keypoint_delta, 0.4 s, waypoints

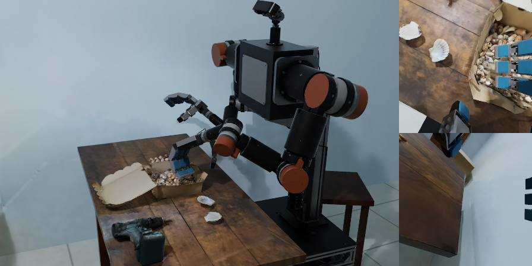R -117 728 2263, -74 62 -25, 34 2 -94, 141, tips -102 -34 150, -164 -200 127, -134 -218 125, -105 -237 123. L 14 757 1661, 28 92 -29, -94 32 13, 74, tips -101 55 141, -118 145 144, -89 160 142, -60 172 138. Camera 859, 0 34 94, 100 0 0

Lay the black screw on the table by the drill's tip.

R500500500498500504502500496m500499500 L498497487511491532415540548t502513493i525460486m524459484r521460481
